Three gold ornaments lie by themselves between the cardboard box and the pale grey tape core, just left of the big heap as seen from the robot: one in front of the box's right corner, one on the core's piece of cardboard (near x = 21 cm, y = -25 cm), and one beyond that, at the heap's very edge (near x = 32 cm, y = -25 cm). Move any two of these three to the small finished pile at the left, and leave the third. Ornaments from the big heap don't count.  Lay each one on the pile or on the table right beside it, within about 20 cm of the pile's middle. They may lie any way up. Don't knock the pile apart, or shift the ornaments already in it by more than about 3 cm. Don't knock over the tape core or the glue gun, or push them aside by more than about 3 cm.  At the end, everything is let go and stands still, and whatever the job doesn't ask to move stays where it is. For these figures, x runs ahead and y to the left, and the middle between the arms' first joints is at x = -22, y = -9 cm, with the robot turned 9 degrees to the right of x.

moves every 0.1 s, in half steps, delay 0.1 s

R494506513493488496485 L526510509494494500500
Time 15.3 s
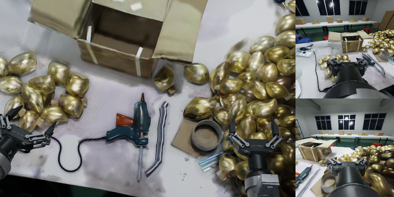C573 R572772321504529596600499496103e567746159 L429768320535556575590501457102e402723173

R485512526488476492485 L553518518487488502500
R493502527492480491489 L557506518494494500500e474518533
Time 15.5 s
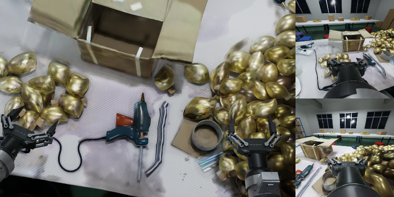C573 R570774323497533594600497504091e572747162 L433771321530561573593499463102e401726175

R493504525492480491500 L557504518494494500500e412472552
R486510527489476490500 L558522516487488502500
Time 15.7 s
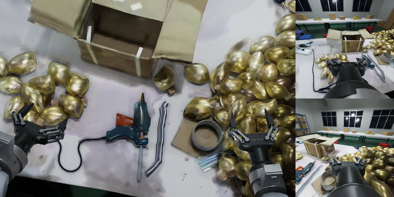C573 R569774325493535593599495509089e577748165 L437770323529561574594498465102e397726179

R493508525491480490500 L560518510489494502500
R489508526491478490500 L561516513489492502500e413492618
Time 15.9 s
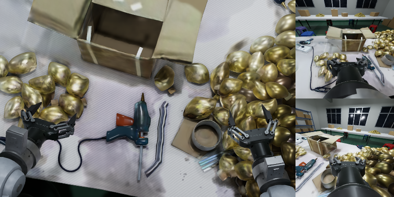C573 R568775328486540591598492519088e584748170 L444773325525565571595497469102e384723191

R486512527489474490500e584492558 L563518520487488502500e428514649
R491506526492478491500e575488553 L560514516489492502500
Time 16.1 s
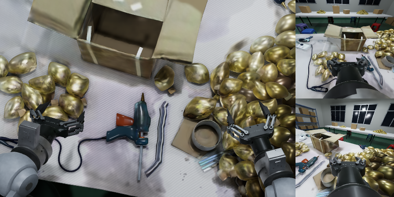C573 R566777330479544587595490528088e591748175 L449775327520569569597496475102e377725203

R491510526491478490500 L557514518489492501500
R486514527486476491500 L563520520487488500500e513564627
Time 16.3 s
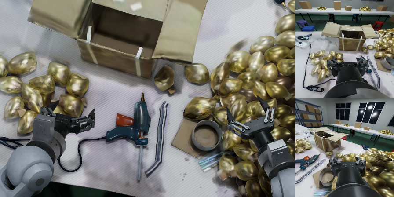C573 R565777332475547585593488534088e597747180 L454776328519571568597496477102e376728213

R493506527491480490500 L553516518491492501500e520554608
R493506527491478490500e563476564 L555516519490492503500
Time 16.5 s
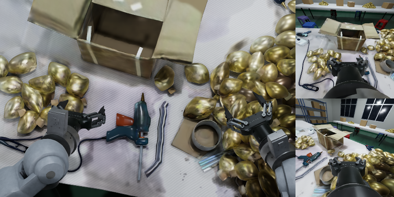C573 R563778334470551580590487542088e603746186 L459778330516574565598495482102e378735225

R488512528489474490500e569470577 L560522523487486502500
R497508527491480490500 L559516520489490501500e558556590
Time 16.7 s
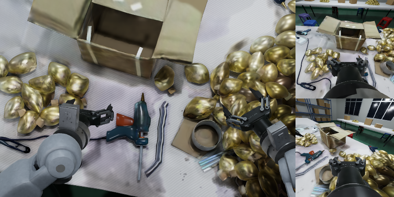C573 R562779337465555576586486550088e608744193 L465780332512577563599496486102e383742233

R494512523491480490500 L554518521489490501500e559542586
R490514524489476490500 L558522522487488502500
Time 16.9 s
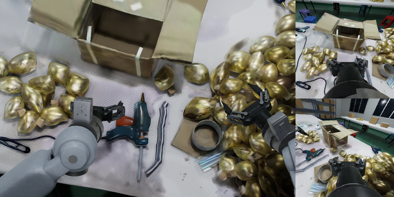C573 R561780339461559571581486557088e613742200 L470781333509580560599495490102e390747244

R498508525491480490500e540470569 L552520520489490501500
R498508525491480490500e537466570 L542518525489488507500e466334746
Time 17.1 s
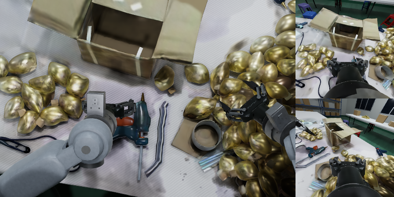C573 R559782341457563565576486564088e617740207 L478783335509582556600493495102e392745258

R495514521487476489500 L545520528489486509500e516328732
R499510523491480490500 L539518528489488507500e544382661
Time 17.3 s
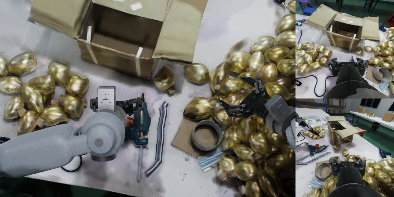C573 R558783342454567559570486571088e620737213 L483785336507585552600493498102e390731280

R499508523491480490500 L536518536489486507500e565412620
R493512521486474491500 L550522532488484504500
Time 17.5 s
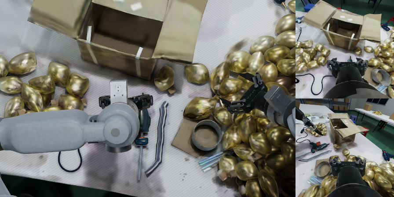C573 R558784344452570552564487576088e621735221 L488787338502587548600495503102e395720295

R496506524492480493500 L543514528492488504500
R491518539491478490500 L534518524486484504500e565460556
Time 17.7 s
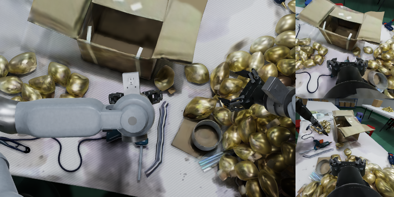C573 R557785346450574545556488582088e622734228 L494789340500589545600496508102e403715304

R478536545485470488500e479480616 L538520524482480504500e576458556
R486520540492482493500 L526506528492486504500
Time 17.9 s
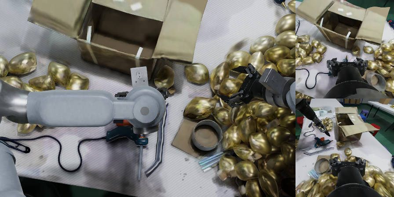C573 R555788349448577537547490587088e621732236 L497791341496592539599498514102e409712309

R496522537492486493500 L529514527499494502500
R491532533490480492500 L538522524e547484523
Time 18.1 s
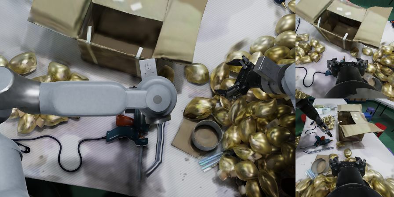C573 R554791353448580530540492591088e618731247 L501792344494593537598500518102e416709313

R486528540490482492500 L547522524e552474526
R498518525494492494500 L519510524
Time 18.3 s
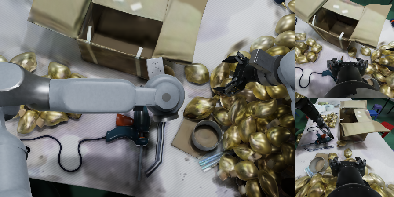C573 R552794357448583523533494594088e615730254 L507794346494593536598499518102e420708315

R498514518495492496500 L515510518
R497516514495488496500 L518512517e526474515
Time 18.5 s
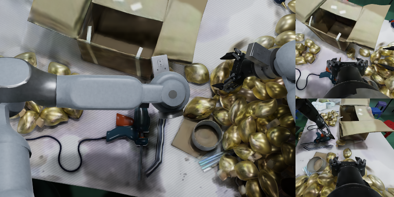C573 R552795358449583521531495595088e613729257 L508795348494593537598500518102e423707316

R495514515495490496500 L521514513e532466517
R497512514495494496500 L512508519
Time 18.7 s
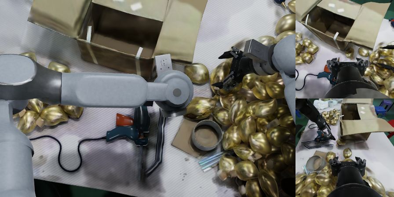C573 R551797360449585517526497596088e611728262 L510796349494593537598499518102e426704318

R499510510497494497500e493480527 L510508514
R499508508497494497500e496478524 L509506510e518478508
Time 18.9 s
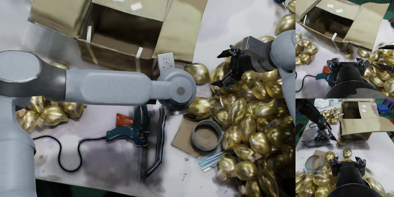C573 R550798360449585514524498597088e610727264 L512797350494593537598500518102e428702319

R503508510497496497500 L510506508e518472510
R499506508499496497500 L508504513
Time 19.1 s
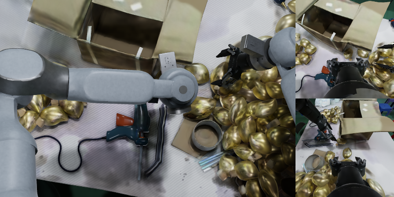C573 R550799361450586513523499597088e609725266 L513798351494593537598500518102e430701320

R497506508499496497500 L507506511
R498506506499496497500 L506506506
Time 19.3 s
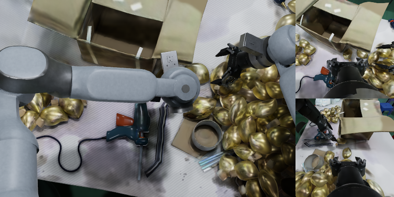C573 R550799362451586512521499598088e608725268 L513798352494593537598500518102e431700320

R501502504 L506504502
Re502488507 Le505488504
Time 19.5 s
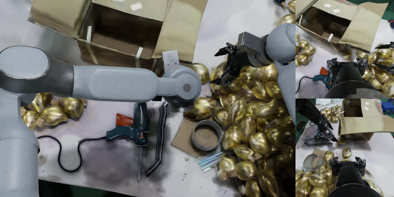C573 R550800362451586511520499598088e607725269 L514798352494593537598500518102e432700320

Re504488506 Le503488503
R506500502 L499500504
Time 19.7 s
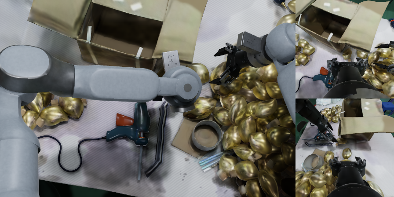C573 R550800362451586511520499598088e608724269 L514799352494593536598500518102e432699320

hold
hold
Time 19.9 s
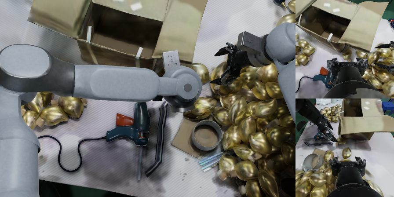C573 R550800362451587511520499598088e608723269 L514799352494593537598500518102e432699320

hold
hold
hold
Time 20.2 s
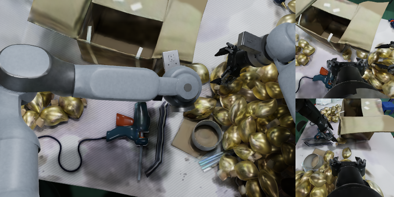C573 R550800362451587511520499598088e608723269 L514799352494593537598500518102e432699320

hold
hold
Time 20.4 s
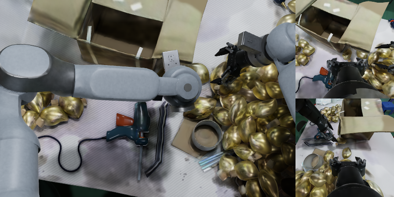C573 R550800362451587511520499598088e608723270 L514799352494593537598500518102e432699320

R486524504 L498526512
R472548507 L498552525
R463560504 L493562525
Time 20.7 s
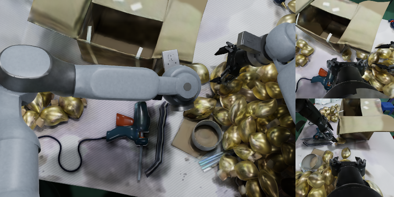C573 R548803364451587512520498598088e606725271 L514804355494593537598499518102e433701320

R468554500 L495550521
R477542500 L496540518
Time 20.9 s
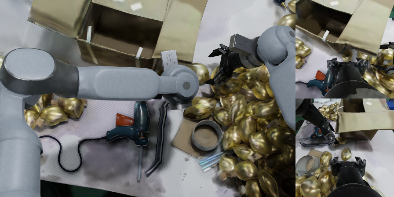C573 R545808365451587512520498598088e603726272 L514809357494593537598499518102e434703320

R485526499 L499522510
R487522500 L499518508
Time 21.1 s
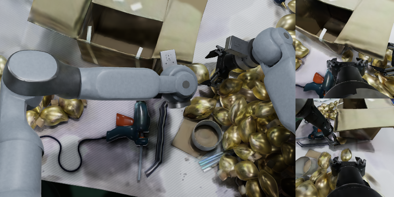C573 R543811365451587511520499598088e601727273 L513812358493593537598500519102e435705319

R487524500 L502520507
R486524497 L500522506
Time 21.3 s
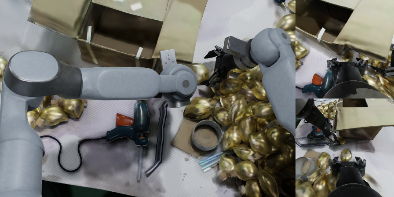C573 R543812365451587512520498598088e600728273 L513813359494593537598499519102e435705319

R488520498 L500516506
R490516499 L502512505
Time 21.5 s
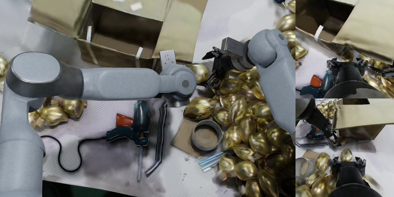C573 R542814365451587511520498598088e599729273 L513815360494593537598499519102e436706319

R490516499 L501512503
R491516497 L501514503
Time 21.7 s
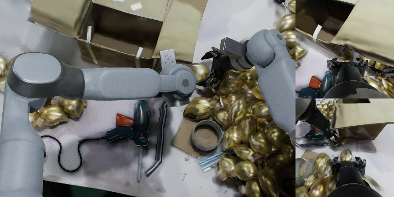C573 R541815366451587512520498598088e598729274 L513816360494593537598499519102e436707319

R491516497 L501512504
R491514497 L501510503
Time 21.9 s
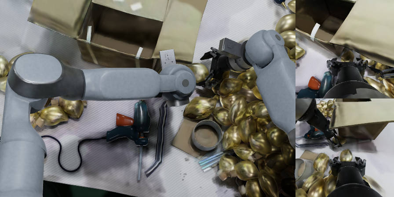C573 R540816366451587512520498598088e597729274 L513818361494593537598499519102e436707319

R495510496 L502506501e499512496
R497506497 Le497510497
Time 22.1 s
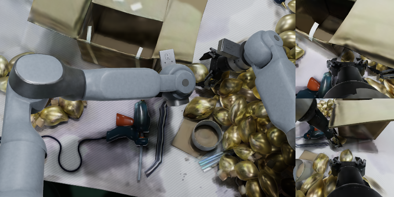C573 R540817366451587511520499598088e597729274 L513818361494593537598499519102e436708318

R497506497
R497504497
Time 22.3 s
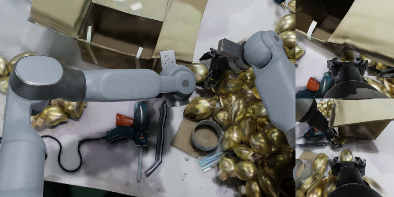C573 R540817366451587511520499598088e597730274 L513818361494593537598499518102e436709318

R495504496
R497504497
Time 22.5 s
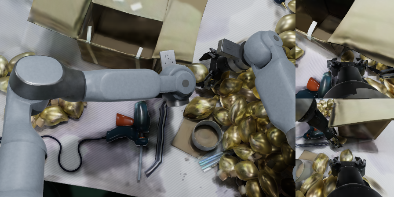C573 R540818366451587511520499598088e596730274 L513818361494593537598499518102e436709318

hold
hold
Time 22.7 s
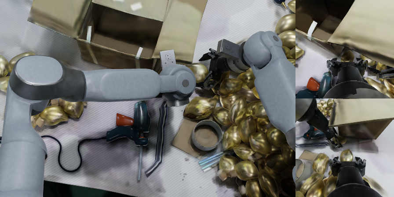C573 R540818365451587511520499598088e596730274 L513818361494593537598500518102e436709318

hold
hold
R500500500500500500460 L498500499500500500460
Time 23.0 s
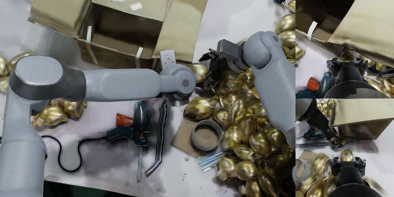C573 R540818365451587511520499598088e596730274 L513818361494593537598500518102e436709318

R500500500500500500460 L498500499500500500460
R500500500500500500460 L500500500500500500460
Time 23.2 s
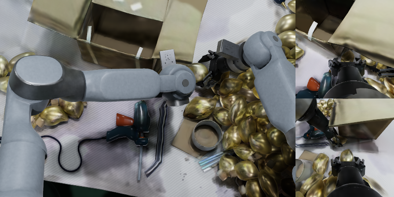C573 R540818365451587511520499598069e596730274 L513818361494593537598500518082e436709318

R500500500500500500460 L503500499500500500460
R500500500500500500460 L503500499500500500460
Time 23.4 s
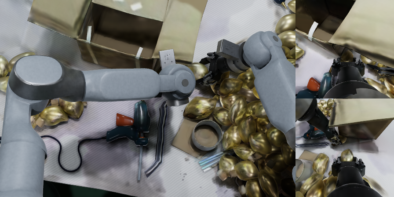C573 R540818365451587511520499598060e596730274 L513818361493593537598500519060e436709318

R500500500500500500460 L503500499500500500460
L500500500500500500460
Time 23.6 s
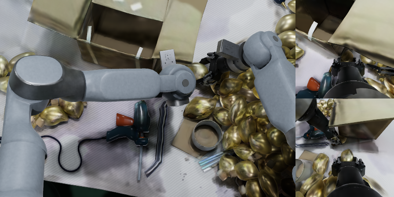C573 R540818365451587511520499598060e596730274 L513818361493593537598500518059e436709318

L500500500500500500460
hold
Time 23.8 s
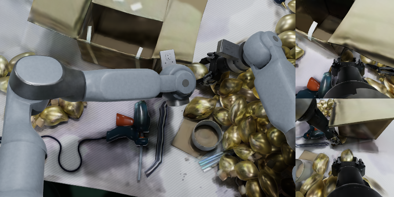C573 R540818365451587511520499598060e597730274 L513818361493593537598500518059e436709318

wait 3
R486462485 L499468478
R475426468 L498436457
R466410444501500503490 L491420440499504497490
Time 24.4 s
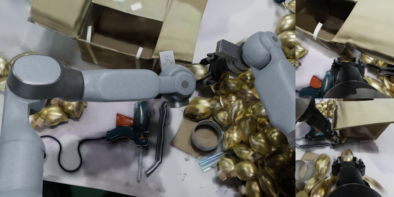C573 R538812362452587511521499598060e600729271 L512813357492593537598500519059e433706319

R465418424 L477424431499506497490
R471448418501502503490 L458450437498506499490
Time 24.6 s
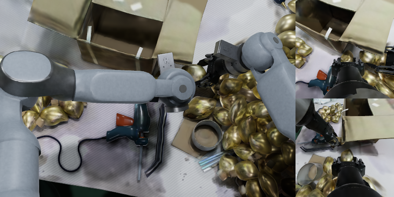C573 R536806358452587511522500598060e605729268 L510807353493593537598500519059e430704319

R475468424502504501490 L457472447498510499490
R482480424500506500490 L448484455500510500490
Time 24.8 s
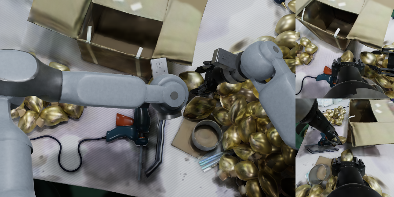C573 R533801350452587513524499597060e610729262 L506802347494593536599500516059e424701318

R483484450 L466490469500506500490
R466488463501502503490 L466490469500506500490e468470495
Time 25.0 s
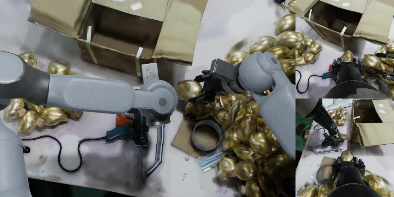C573 R531800342452587513526499597060e613730257 L500801343495593536599500513059e418698317

R448488465500506500490 L452490469500506500490e455462491
R435488456499504502490 L437490461500506500490
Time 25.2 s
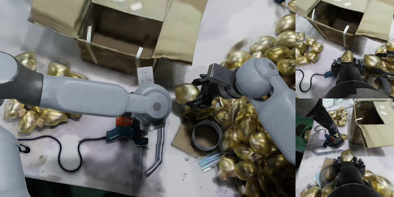C573 R528799340452587515528499596060e613730256 L497800341496593537599500512059e415697316

R459492473e539406541 L465494471
R475500493500502494490e520402560 L467496474500506500490
